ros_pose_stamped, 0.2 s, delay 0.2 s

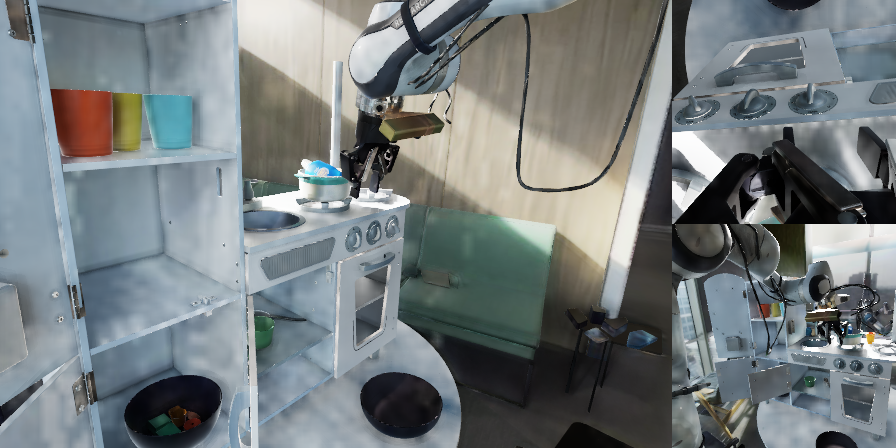R 626 -122 516, 24 -11 -96, 4 99 -11, 51. Camera 46 472 672, 72 -64 -27, -66 -75 4
pose: {position: {x: 0.6256, y: -0.1219, z: 0.5162}, orientation: {x: 0.015, y: 0.991, z: -0.055, w: 0.121}}
gripper: {position: 0.0506}

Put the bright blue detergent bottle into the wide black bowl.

pose: {position: {x: 0.7078, y: -0.1421, z: 0.6066}, orientation: {x: -0.042, y: 0.976, z: -0.001, w: 0.213}}
gripper: {position: 0.0737}
